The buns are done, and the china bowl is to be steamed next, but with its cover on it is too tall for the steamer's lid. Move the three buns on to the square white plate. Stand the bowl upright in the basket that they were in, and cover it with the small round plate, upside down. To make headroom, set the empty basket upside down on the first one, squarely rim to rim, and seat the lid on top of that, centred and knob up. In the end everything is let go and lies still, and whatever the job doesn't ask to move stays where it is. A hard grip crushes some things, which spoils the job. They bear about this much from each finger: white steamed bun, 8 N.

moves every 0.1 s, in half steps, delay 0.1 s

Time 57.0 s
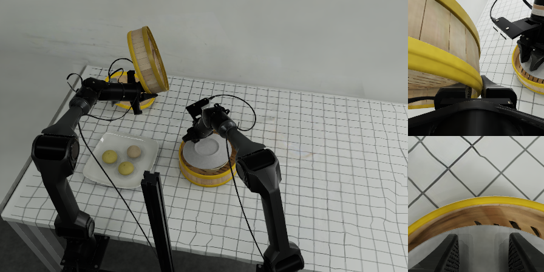C551 R489764465472588538581500559031 L457720476575548546521550416012

R513494485
R515494481
R519496478
R519496478
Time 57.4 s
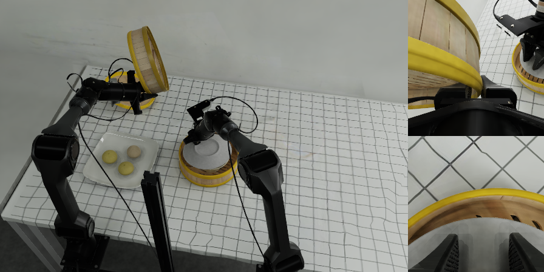C551 R490763462471587539581500559031 L457720476575548546521550416012

R519498478
R520498480
R520498480
R523498480
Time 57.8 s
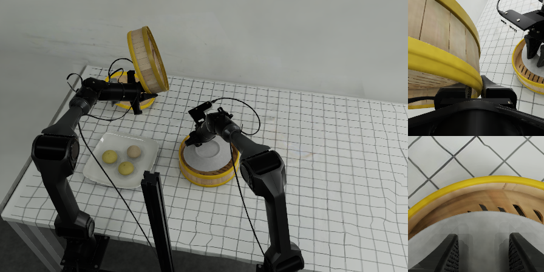C551 R491762460471587539580500560031 L457720476575548546521550416012

R524498482
R522498483
R522498486
R519498488
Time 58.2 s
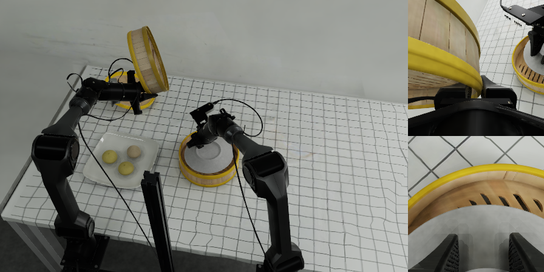C551 R492761458471587539580500560031 L457720476575548546521550416012

R517496492
R514490495
R512482496
R513480497
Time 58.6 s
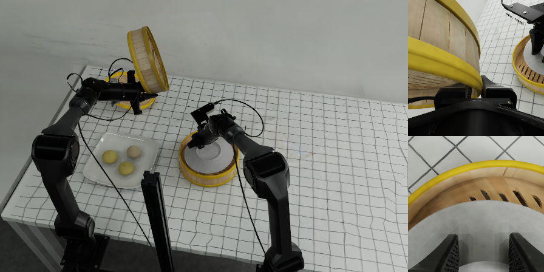C551 R493760457471587539580500560031 L457720476575548546521550416012

R512478499
R511480502
R511480504
R511482504
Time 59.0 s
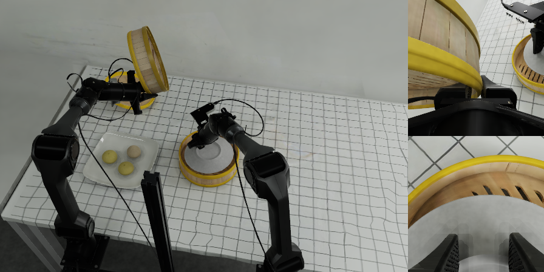C551 R493760456471588537580501560031 L457720476575548546521550416012

R509482506
R509482506
R509482506
R509484506
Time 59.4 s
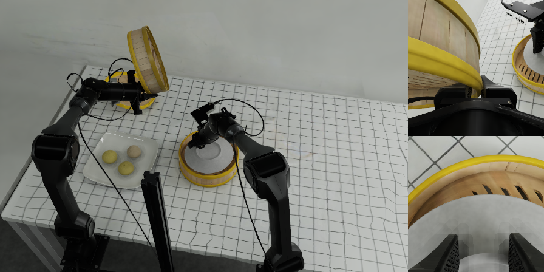C551 R493759456471588537580501560031 L457720476575548546521550416012

R505490504
R504496502
hold
hold
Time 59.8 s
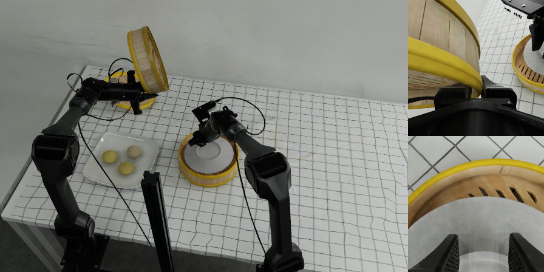C551 R494758457471588538581501559031 L457720476575548546521550416012

hold
R497500502500496497500
R491502504500494497500
R474504509500484497500
R461512512499476498500
R447520513498468497500
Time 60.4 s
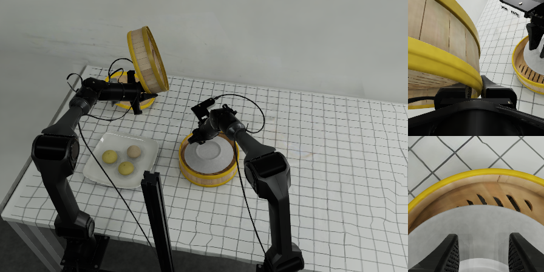C551 R493756459471588538577498564031 L457720476575548546521550416012

R440524513496464498500
R440530511497468500500
R444534505497470500500
R456542501496480501500
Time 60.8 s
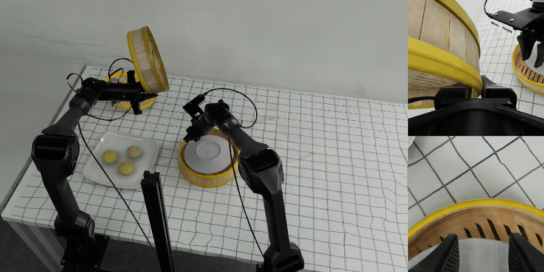C551 R486758463466588533566497575031 L457720476575548546521550416012

R464548500496488501500
R475550497496494501500
R478546497
R482536496
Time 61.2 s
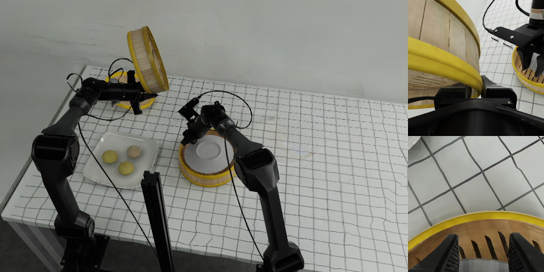C551 R483763463465589530563498578031 L457720476575548546521550416012

R486530495
R492524489
R495520486
R499514486
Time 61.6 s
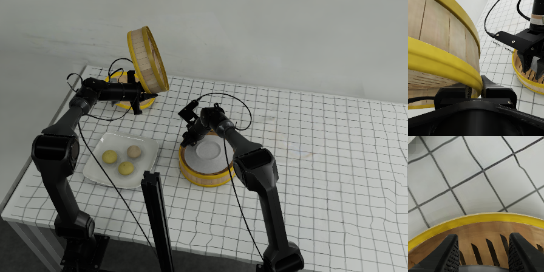C551 R483766463465589530563498578031 L457720476575548546521550416012

R499506486
R502506483
R502506483
R505506484
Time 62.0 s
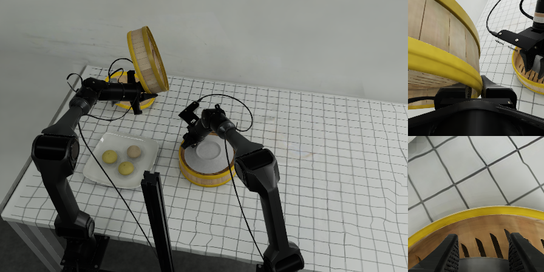C551 R484765461464588530562498578031 L457720476575548546521550416012

R506506485
R506508488
R506510491
R504508495
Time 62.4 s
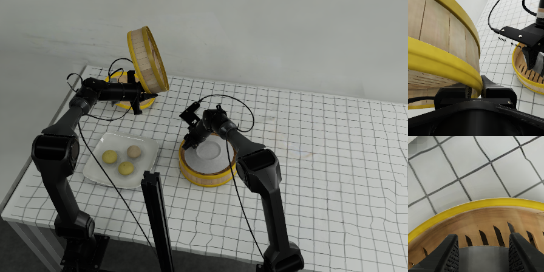C551 R484764460464588530562498579031 L457720476575548546521550416012

R502504496
R499492496
R499480496
R503464490
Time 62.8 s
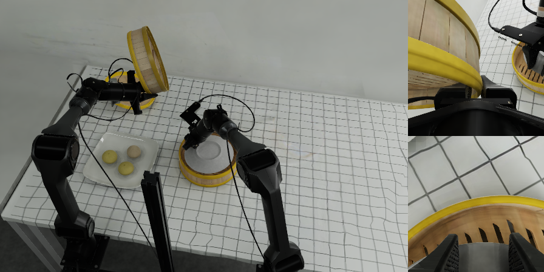C551 R485764459464589529561499579031 L457720476575548546521550416012

R507450487498504501500
R527458467500518503500
R544472449498530501500
R561492428498542501500
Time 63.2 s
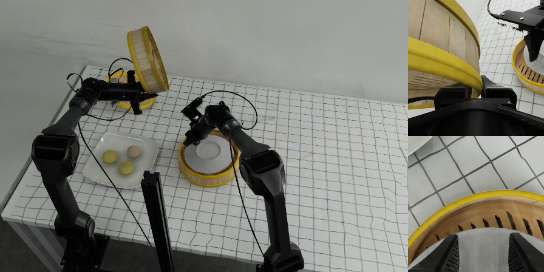C551 R487756456465588531565500576031 L457720476575548546521550416012

R568506418500548500500
R570510414501552502500
R566508412501550502500
R558510421502546503500
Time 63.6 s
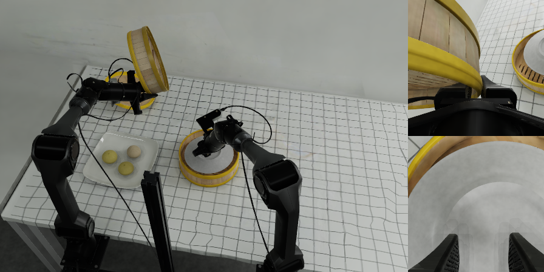C551 R500755442476589538584500555031 L457720476575548546521550416012

R551514428502542503500
R534516452502528503500
R517518469501516502500
R502512486
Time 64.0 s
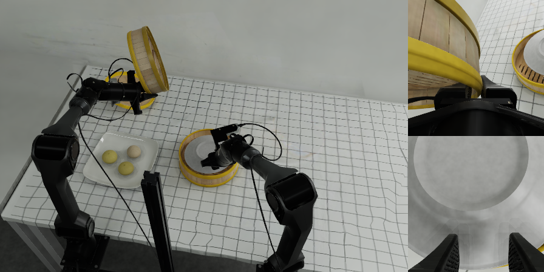C551 R510757431485589543594500533031 L457720476575548546521550416012

R494510492
R492506496
R492506496
R492508496
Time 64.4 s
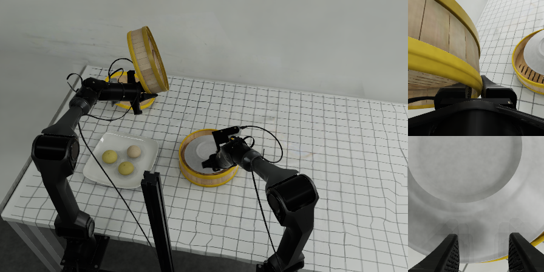C551 R510757431486589544595499532031 L457720476575548546521550416012

R492506496
R495506496
R496504498
hold
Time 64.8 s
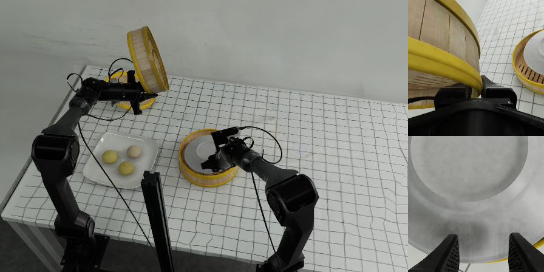C551 R509758431485589544594500533031 L457720476575548546521550416012

hold
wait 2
R496500505500504503505
R491496512498510504505
R476488531497524510500
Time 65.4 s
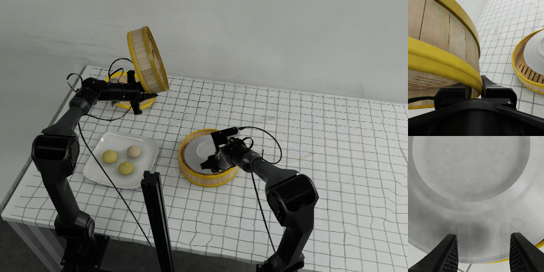C551 R509757431485589544595500533034 L457720476575548546521550416012

R462482549494536515500
R451480565490552520500
R445482572487560525500
R436488581486570528500
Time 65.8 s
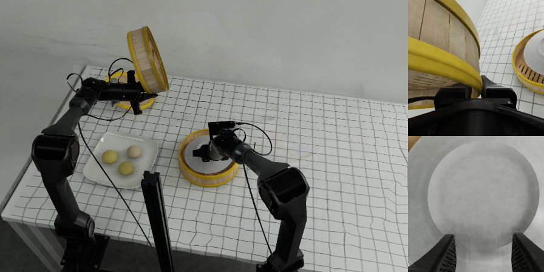C551 R502754439486588545599510512035 L457720476575548546521550416012

R432492585485574529500
R433502587483576531500
R436508584482576529500
R443518574484564525500
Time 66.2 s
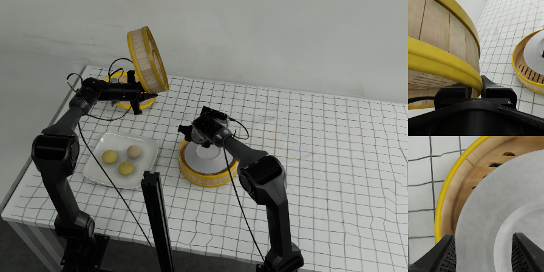C551 R488753457489589545590528467035 L457720476575548546521550416012

R449528562487552520500
R460538543490532510500
R469544529492518506500
R481544515494508502500
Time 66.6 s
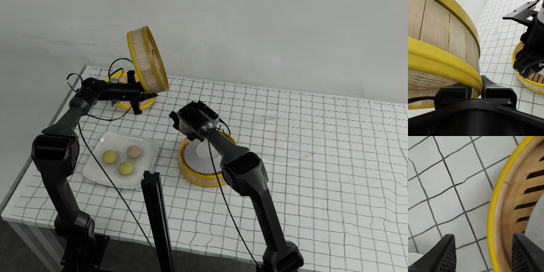C551 R480759466491590543578534447035 L457720476575548546521550416012

R490542507494504499500
R495538504
R495534504
R497524502
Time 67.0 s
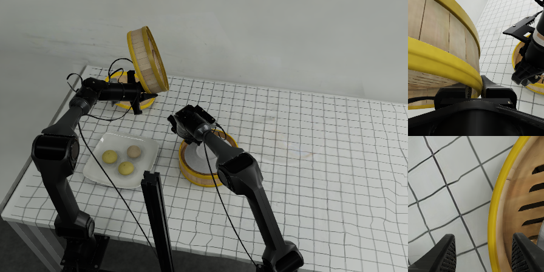C551 R479765466492591541577532445035 L457720476575548546521550416012

R498522501
R500518500
R503512500
R503510500
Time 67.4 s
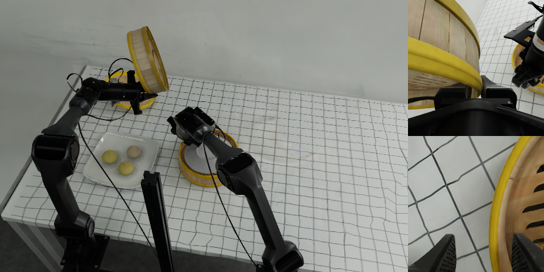C551 R479767467491590542577533445035 L457720476575548546521550416012

R502508499
R503508500
R502508499
R502506499
R502504499
hold
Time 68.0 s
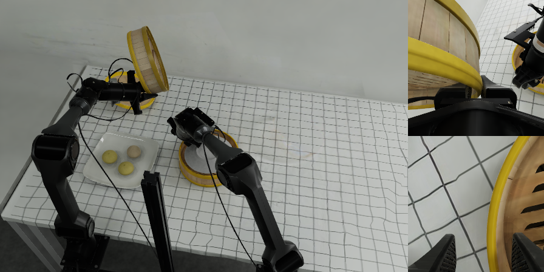C551 R479768467492591541577532445036 L457720476575548546521550416012

hold
R502500499
R503500498
R506500495
R510498493
R511492492
R513492490
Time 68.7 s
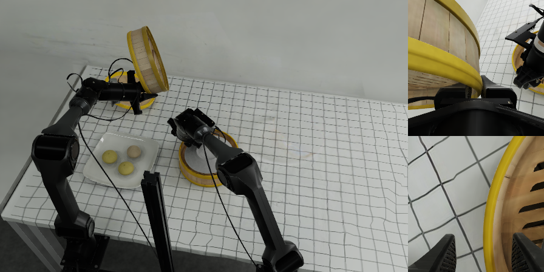C551 R479768466491591541577533445036 L457720476575548546521550416012

R514490489
R517490489
R517490489
R517488489
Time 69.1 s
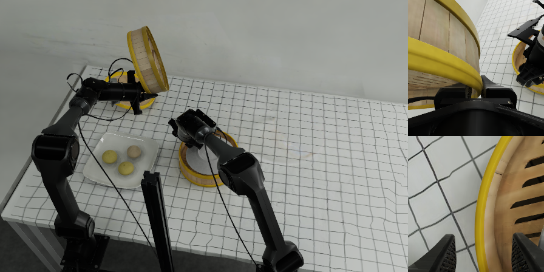C551 R480767465491591541577532445036 L457720476575548546521550416012

R514490492
R514490495
R510492497
R509492498
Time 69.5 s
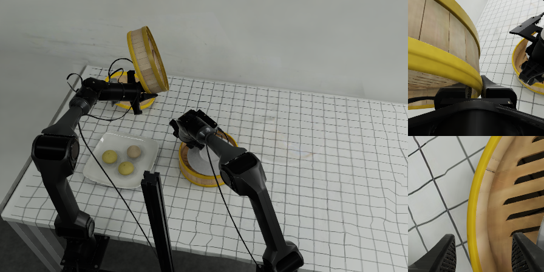C551 R481766463491591541577532445036 L457720476575548546521550416012

R507494500
R507494500
R507494500
R507494500
R507494500
R506494501
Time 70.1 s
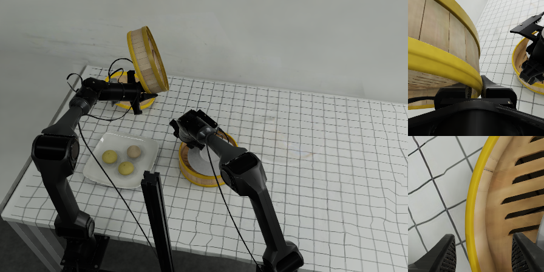C551 R482766463491591541577532445036 L457720476575548546521550416012

R506496501
R504498502
R504498502
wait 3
R501496502502502499471
R501492502502502499471
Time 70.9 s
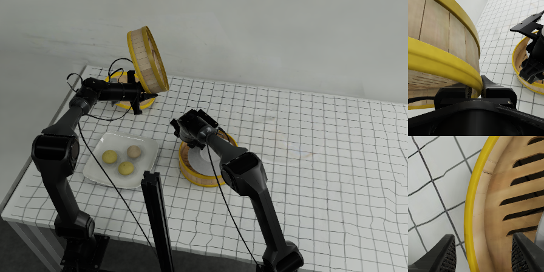C551 R482766463492591541577532445029 L457720476575548546521550416012

R500478500501500502484
R497462500
R503450490501502504500
R508444481499504506500
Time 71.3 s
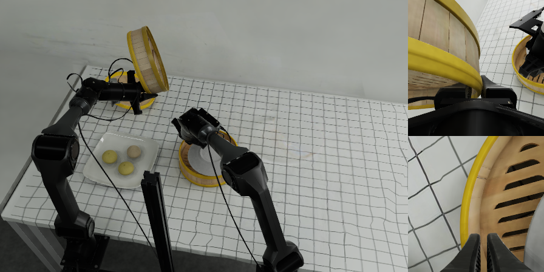C551 R484762463493591541577531444004 L457720476575548546521550416012

R524458459497512512500
R540478437492520516500
R555498420490530520500
R557502416491532524500
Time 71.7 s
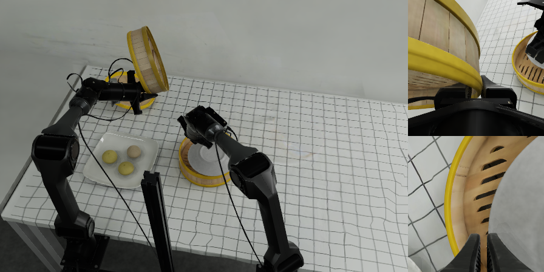C551 R492757454493592539570532436004 L457720476575548546521550416012

R558502415493534528500
R557500416493534528500
R555502418493534528500
R555502420493534528500
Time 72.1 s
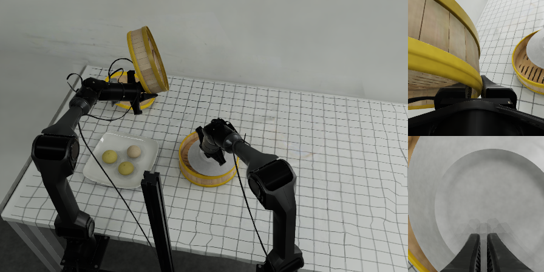C551 R504757438490593536553535423004 L457720476575548546521550416012

R541510438495530524500
R529516455497524520500
R510524480498514514500
R496526498500508510500
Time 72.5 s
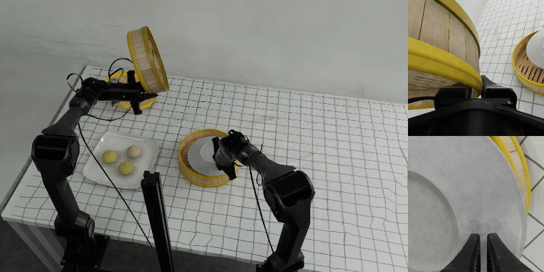C551 R512759429488593534538536415004 L457720476575548546521550416012

R488522507502504509500
R484520509502502506500
R488520507
R489518506
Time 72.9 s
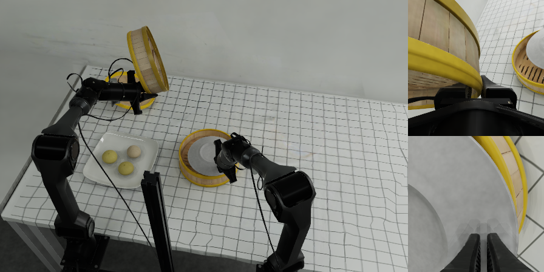C551 R512761430486593535537538415004 L457720476575548546521550416012

R489512506
R489510506
R491510504
R490510503
R490510503
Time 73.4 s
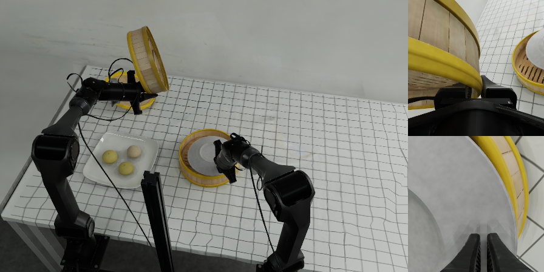C551 R512761430486592536537538415004 L457720476575548546521550416012

R492508503
R494508499
R496508498
R496508498
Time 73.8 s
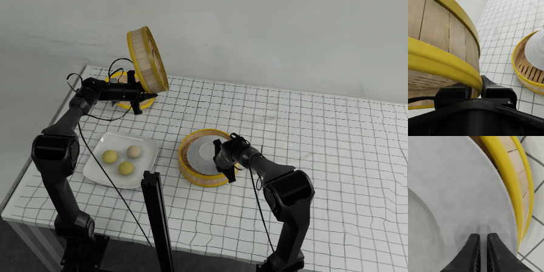C551 R511761431485592537536539415004 L457720476575548546521550416012

R496508498
R496508501
R494508502
R493508508
R491508512
R492508509
R493508508
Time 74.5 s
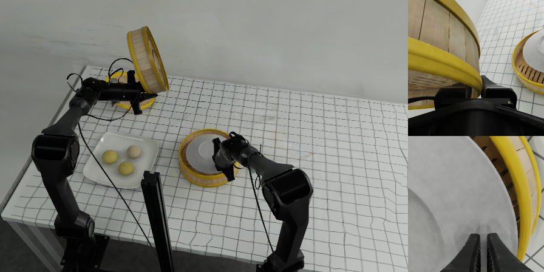C551 R510761433485592537535540415004 L457720476575548546521550416012

R494508509
R495508506
R495508506
R496508508
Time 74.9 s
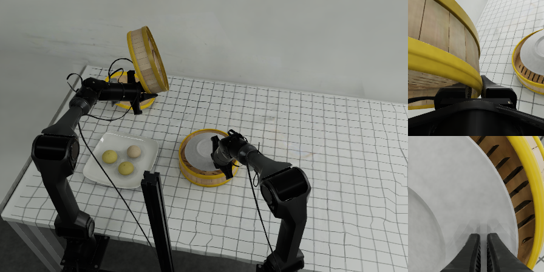C551 R509761435484591538535541416004 L457720476575548546521550416012

R496508505
R498508504
R498508504
R498510501
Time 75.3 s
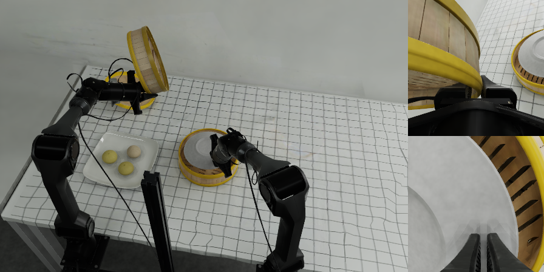C551 R508761436484591537535540415004 L457720476575548546521550416012

R502510499
R502510496
R502510496
R504510495
R504510495
R504510495
R504510495
R504510495496498498540
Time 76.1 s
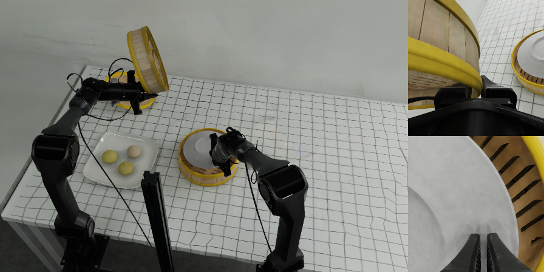C551 R508761437484591537535541415004 L457720476575548546521550416012

R502510493496498498540
R504510492496498498536
R506506491498498497516
R506498491499500498505
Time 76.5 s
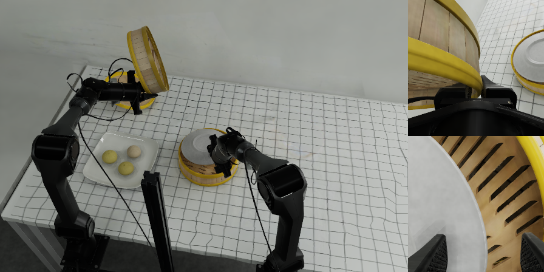C551 R508763436485592536535539415051 L457720476575548546521550416012

R506494488
R508480484
R508468481
R507440482502496503500 L509496488499500498490
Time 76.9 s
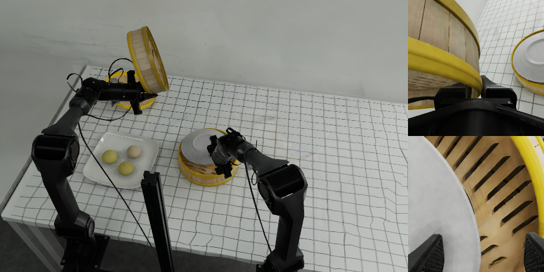C551 R509762435485593535535538415051 L457720476575548546521550416012

R502416486506492505500 L517492477499502496490
R492386496515480513500 L537480446496504488490
R481366505523472520500 L557466419497506482490
R474346512532462526500 L573452389495508474490
